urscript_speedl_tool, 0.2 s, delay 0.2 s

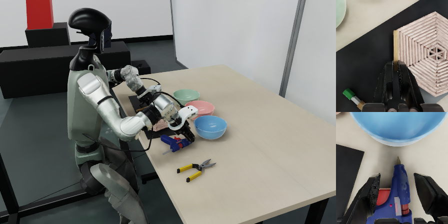R 72 595 915, 47 82 32, 54 2 -84, 53. L -53 600 1143, 61 77 -16, -27 2 -96, 7. Camera 628, 0 47 88, 100 1 0

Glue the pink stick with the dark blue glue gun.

speedl(in_tool([0.000, 0.000, -0.002, -0.01, 0.01, 0.00]), a=5) # right
rq_move(107) # right
speedl(in_tool([0.000, 0.000, 0.000, 0.00, 0.00, 0.00]), a=5) # left
rq_move(255) # left
